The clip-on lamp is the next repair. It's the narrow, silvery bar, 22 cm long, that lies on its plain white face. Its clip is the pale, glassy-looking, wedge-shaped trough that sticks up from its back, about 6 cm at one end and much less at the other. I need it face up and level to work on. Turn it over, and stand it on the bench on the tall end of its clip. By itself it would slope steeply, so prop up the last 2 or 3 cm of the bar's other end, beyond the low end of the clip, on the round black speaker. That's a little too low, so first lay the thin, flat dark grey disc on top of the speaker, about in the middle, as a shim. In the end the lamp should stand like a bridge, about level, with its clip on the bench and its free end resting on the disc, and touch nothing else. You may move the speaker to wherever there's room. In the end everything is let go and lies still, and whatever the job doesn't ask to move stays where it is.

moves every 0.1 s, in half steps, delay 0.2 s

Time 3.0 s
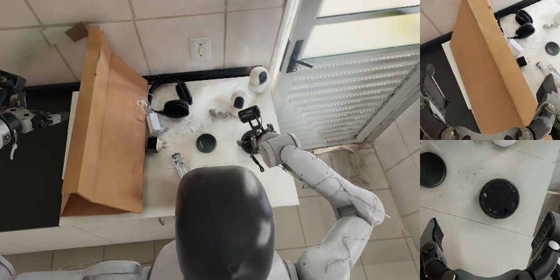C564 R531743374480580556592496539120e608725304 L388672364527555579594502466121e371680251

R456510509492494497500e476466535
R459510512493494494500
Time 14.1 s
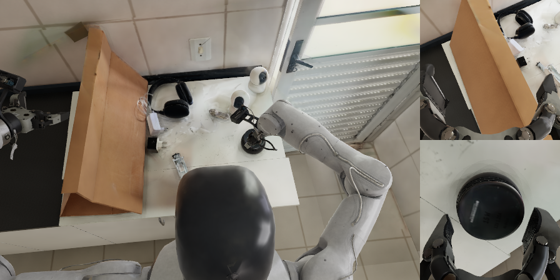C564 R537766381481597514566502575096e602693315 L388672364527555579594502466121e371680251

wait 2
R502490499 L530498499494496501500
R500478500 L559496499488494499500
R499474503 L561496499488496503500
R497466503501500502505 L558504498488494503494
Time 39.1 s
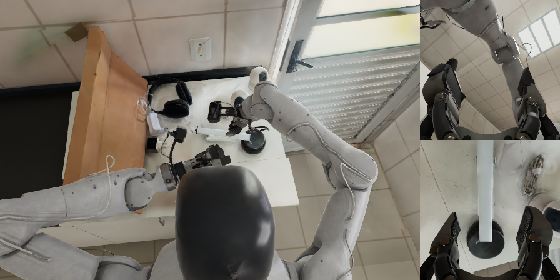C564 R514746384460591513512491599079e592690320 L511686332593494537516417446075e393648278

hold
hold
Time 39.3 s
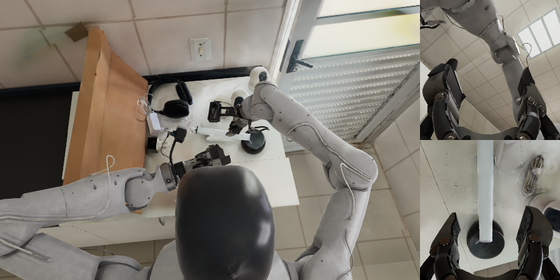C564 R514746384460591513512491599079e592690320 L511686332593494537516417446075e393648278

hold
hold
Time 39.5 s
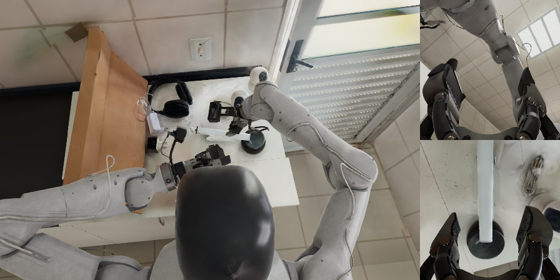C564 R513746384460591513512491599079e592690320 L511686332593494537516417446075e393648278

hold
hold
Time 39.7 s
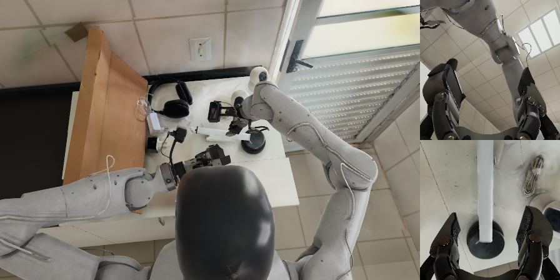C564 R513746384460591513512491599079e592690320 L511686332593494537516417446075e393648278

hold
hold
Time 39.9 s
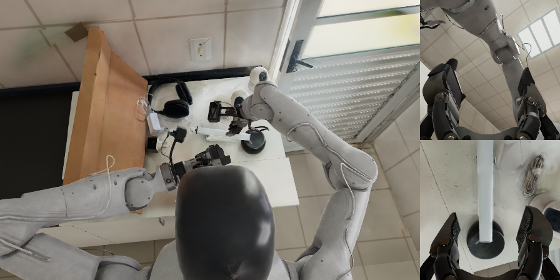C564 R513746384460591513512491599079e592690320 L511686332593494537516417446075e393648278

hold
hold
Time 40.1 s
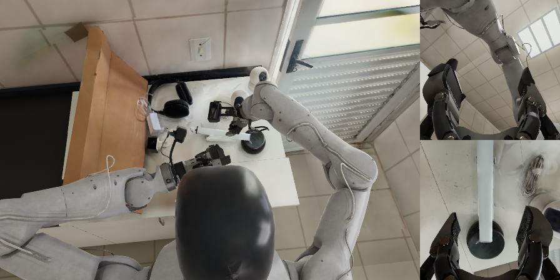C564 R513746384460591513512491599079e592690320 L511686332593494537516417446075e393648278

done
